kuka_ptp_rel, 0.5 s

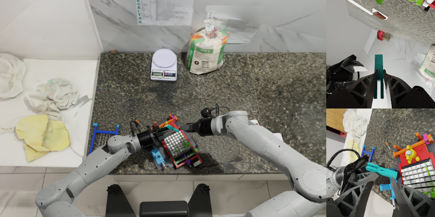R joints 32 -30 -47 -103 142 37 7, 445 -100 224, 22 74 -64, 24 -68 -70, 35. L joints 53 -46 -26 -94 102 -2 27, 456 -55 188, 36 -93 -2, 83 33 -46, 13. Camera 8 12 1236, 47 -2 -88, -2 -100 2

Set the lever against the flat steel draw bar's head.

R: PTP_REL {A1 -3.31, A2 0.15, A3 1.59, A4 3.01, A5 -26.84, A6 -6.52, A7 19.29}
R: GRIP(27.1)
L: PTP_REL {A1 6.25, A2 0.91, A3 -3.54, A4 -7.36, A5 -15.82, A6 -1.73, A7 -11.88}
L: GRIP(0.0)
